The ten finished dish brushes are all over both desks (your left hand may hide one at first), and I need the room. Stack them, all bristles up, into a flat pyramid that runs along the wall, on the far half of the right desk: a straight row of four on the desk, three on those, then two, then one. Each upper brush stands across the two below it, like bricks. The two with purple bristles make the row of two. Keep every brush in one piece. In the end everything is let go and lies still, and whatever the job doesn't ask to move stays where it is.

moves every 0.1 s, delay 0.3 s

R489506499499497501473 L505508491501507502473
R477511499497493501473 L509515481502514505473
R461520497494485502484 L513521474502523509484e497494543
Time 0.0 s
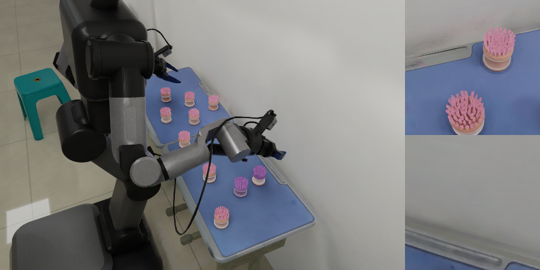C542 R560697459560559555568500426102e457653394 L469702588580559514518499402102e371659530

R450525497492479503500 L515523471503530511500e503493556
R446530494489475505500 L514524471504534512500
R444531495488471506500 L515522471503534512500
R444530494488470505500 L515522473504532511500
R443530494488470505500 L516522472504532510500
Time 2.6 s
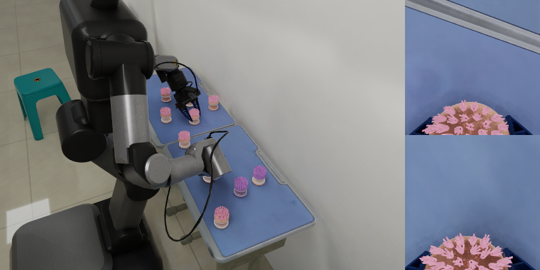C542 R504739467497582557600500505050e460650390 L490740554542582462433500426050e402660560

R506466506 L505467495
R507464509 L507465492
R507477507 L505478495
R505492503 L501494500
L499501502
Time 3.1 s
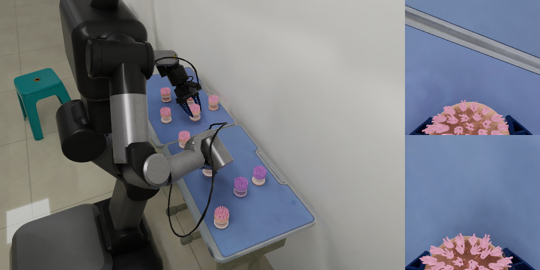C542 R504730468497582557600501504050e460648387 L491730552542582461433500426050e400659561

L499500502
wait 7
L510502490500503500490
L519504479500505500490
L533506460499512500490
L540508451499516500490
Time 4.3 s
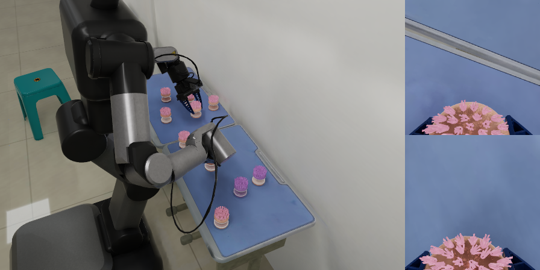C542 R506726470497582557600500505050e461648387 L492726551542582462432500426050e402659561

L545509444499519499490
L544511442500520500490
L538513446500515500490
L534513452500510499490
L520515467500505501490
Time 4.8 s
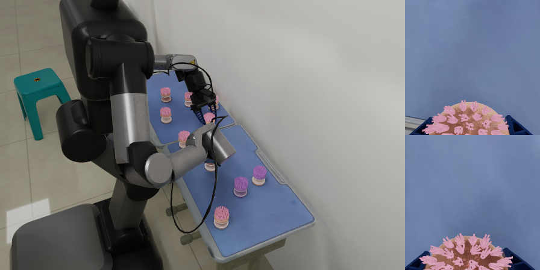C542 R506726470497582557600500505050e462648387 L509731530531582452416500445050e423658555

L513512478e528484486
L507510490e517489494
L502508496
L501503497
L501501497
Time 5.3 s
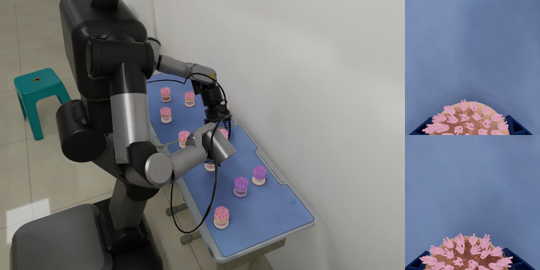C542 R506726470497582557600500505050e462648387 L521738513525582449411499455050e445650545

L501500498
L501500498
L500500498
L500500498
hold
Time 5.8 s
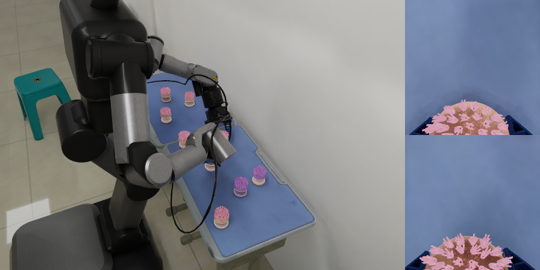C542 R506726470497582557600500505050e462648387 L521740512525582449410500456050e448648543

hold
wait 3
L500500500500500500526
L500500500500500500526
R507502509500499500490 L497491506500500500518
R515505518500498501490 L495483512
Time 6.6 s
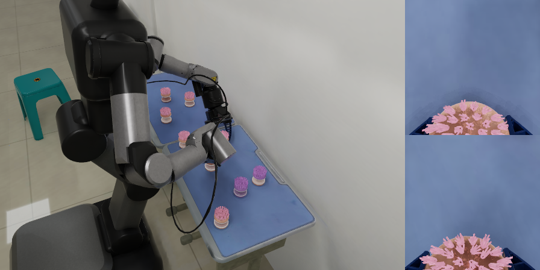C542 R506726470497582557600500505050e462648387 L521740512525582449410500456053e447648544

R522507534500494500490 L489478530500496499500
R527510544500492500490 L484475540500493499500
R529512554501491500490 L480480553499483497500e444511542
R528514556501490500490 L481482557498473496500e435510535
R521514549500493500490 L476492556499470497500
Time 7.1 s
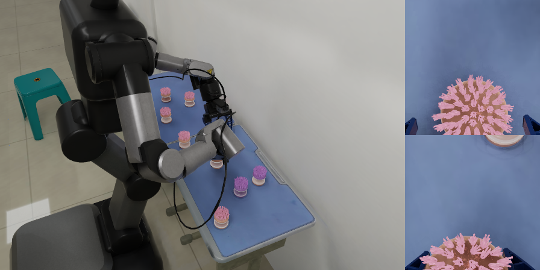C542 R513729478494583556600500510050e470650396 L519732519527582449412500452074e437652551

R516514540 L482493551498469496500
R509513526 L483495550498468496500
R505511517 L484497550498468496500
R501509508 L484499550498468495500
R499507506 L485500552498468495500
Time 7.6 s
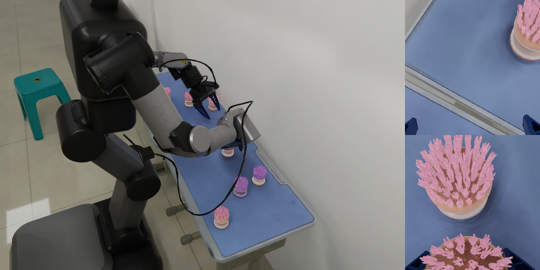C542 R524736500489582556598500520050e486653420 L511725546554577467446502416074e410657562

R499504503 L486502552498471496500
R498501503 L487503554498473497500
R498500502 L492504544499482498500
R498500502 L496506533499490499500
R498500502 L499503518499495499500
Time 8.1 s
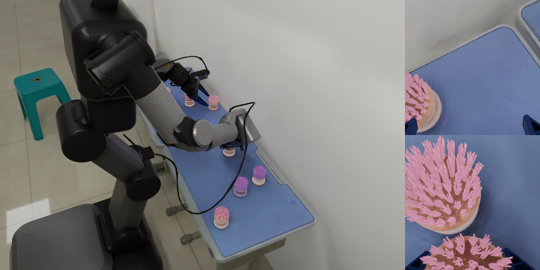C542 R526739503489583555598500520050e488652426 L504724572570572500499501400074e394661554

R498500502 L500500508
R499500501 L500500502
R499500501 L500500502
hold
hold
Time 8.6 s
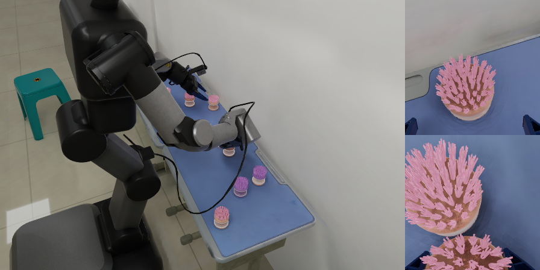C542 R526739503489582555598500521050e488652426 L502726582570571508512499401074e394662553

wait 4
R500500500500500500526 L510510502
R500500500500500500526 L520520504
R501492494500500500518 L527526502
R502484488 L530527502
R502472476 L523520500
R501463468 L515512499
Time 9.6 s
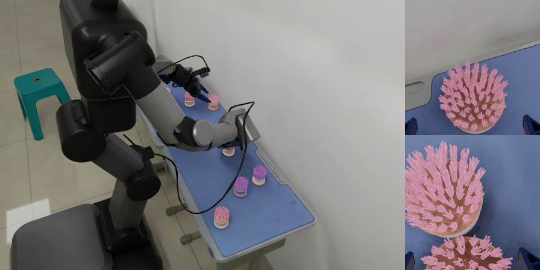C542 R525739503488582556598500521073e488652424 L507732585570571509513499401074e400662554

R484464466 L506506499500501501463
R468469467 L503502498500501501463
R449485485 L502500499500501500476
R442497502 L500501499500500500488
R436504519 L499488499501500500488
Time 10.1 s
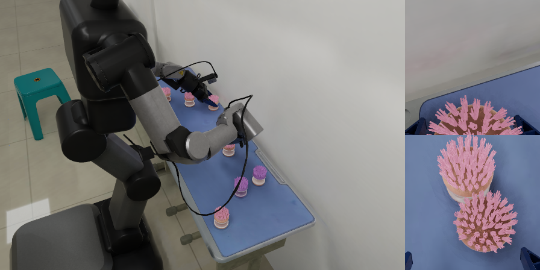C542 R521723491488582556598500520074e483651409 L515739585570571508513499401056e411661555

R439506526 L499475497501500500488
R445505531 L501466492
R449504532 L501465487e485502499
R461502527 L501479491e490500502
R470501521 L500493497
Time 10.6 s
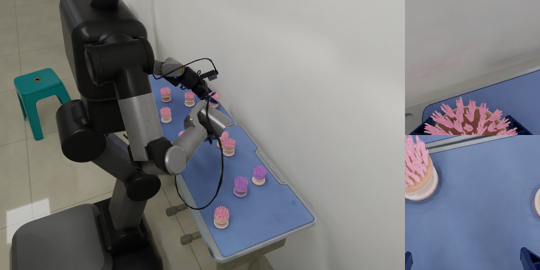C542 R494723496489583555598499520074e468655402 L515733584570571509513500401050e409661555

R485501510 L498501499
R493500503
hold
hold
hold
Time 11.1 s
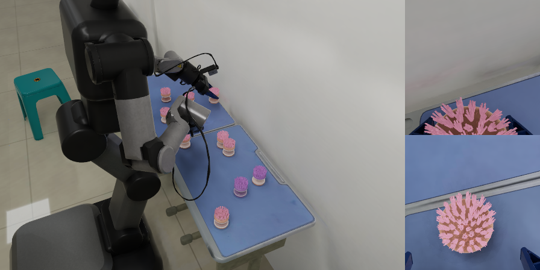C542 R479724506488582556598500521074e460660409 L516725582570571509513500401050e406662555

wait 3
R499512507 L499502486500507500490
R497524515 L499503472500513500490
R494531521 L499505461500522500490
R494533522 L500505456500530500490
R495525517 L499505458500533500490
R497516511e511500510 L500504460500533500490
R499507506501499500464e513498502 L500505460500533501490
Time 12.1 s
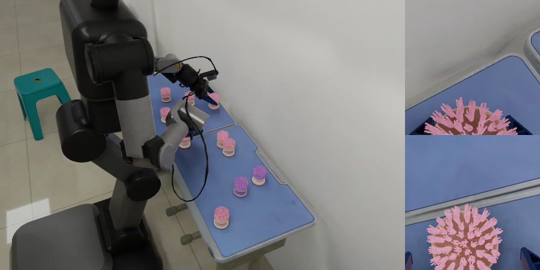C542 R478734512489582556598500520074e460661414 L515727568570571491487500401050e405660559

R501503501500499500464 L502505460500534500490
R501501500500500500477 L504505456499534500490
R500500501500500500489 L505505452499533500490
R501487500500500500489 L507508450499525500490
R501475500500500500489e511496492 L508512451499518500490
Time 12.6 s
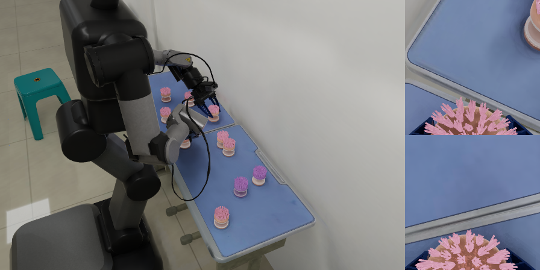C542 R477740516488582556598500521050e463661418 L513730547551571451431500428050e420653565

R509466498e515494488 L504514464499510500490
R513464495 L505511479
R511477498 L503509492
R506491500 L504506494e515492488
L504502497
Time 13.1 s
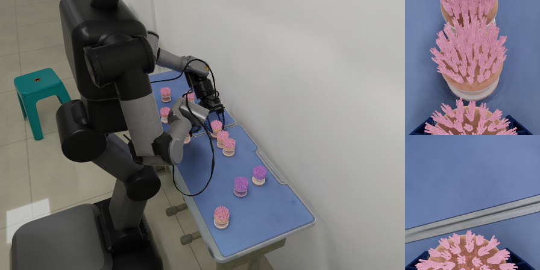C542 R478730515487582555598501521050e466660415 L515737526531571436410500457050e443648554

L502500498
hold
hold
hold
hold
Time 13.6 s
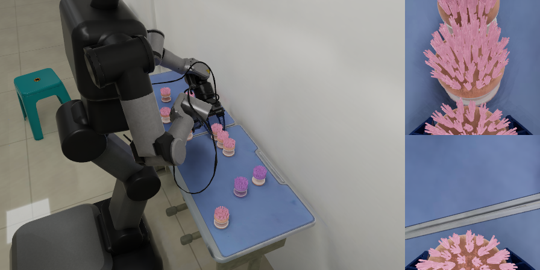C542 R480726514488582556598500521050e467660414 L516739524531571437410500456050e449644549

hold
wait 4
R510501490 L500500500500500500525
R520502479 L500500500500500500525
R538505466 L496491508500500500518
R546506458 L491483516
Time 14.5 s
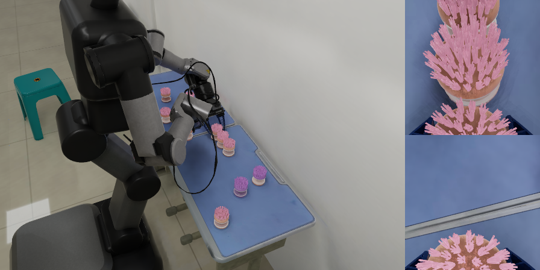C542 R480726514488582556598501521050e468659413 L516739524531571437410500456053e448645550

R557507454 L477478529502496500500e422530548
R537505473 L471486519e434524537
R539505473 L457483525502497501500e431514537
R548507472 L446483531503492502500
R569512465 L437487538504486503500
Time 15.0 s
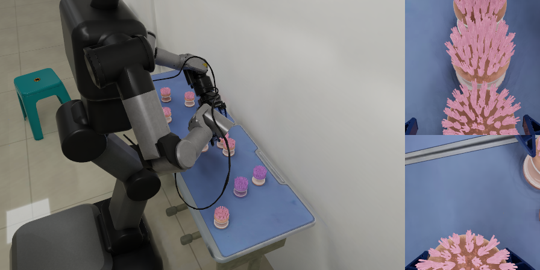C542 R499728497487582556598501521050e476653403 L514733530533570437412500453074e435649559

R562516486 L432492533504483504500
R555519502 L431495531505481505500
R533517514 L430497529505481505500
R518514514 L429499528505481504500e424476490
R505511510 L431500526504483504500e433475484
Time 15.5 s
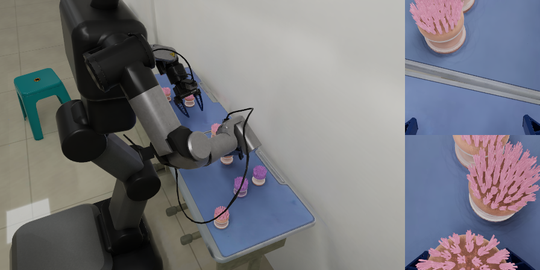C542 R524734486488582556598500521050e486648406 L486725546543575450425499434074e396650572

R502508506 L433501525503485504500
R500505502 L448501520502490503500
R499502501 L459502514501494503500
L479500507
L492500502
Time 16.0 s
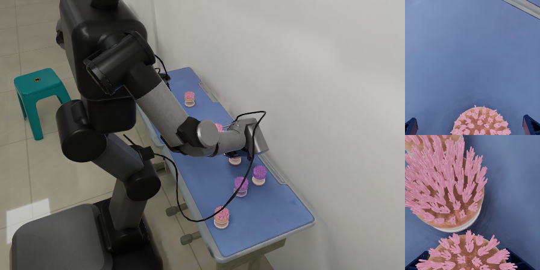C542 R531739490488582556598500520050e492648418 L454724560550581469448500415074e363638569

hold
hold
hold
R500501501500499500526 L507511497
R500500501500499500526 L514523494
R501491493500500500518 L519531488
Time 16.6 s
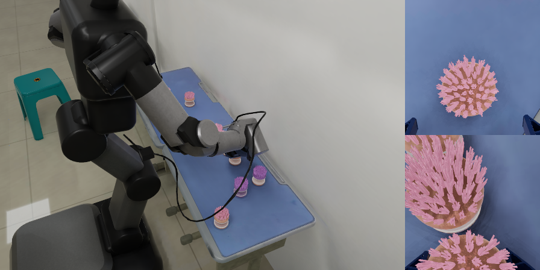C542 R531739490488582556598500520050e492648418 L446725563550582472451500413074e358634567

R502482486 L521533488
R502473468500503500500 L516524490
R500466457500506500500 L511515493
R494471442499513499500 L505508496500501500463
R489476437500519499500 L501503497500501500463
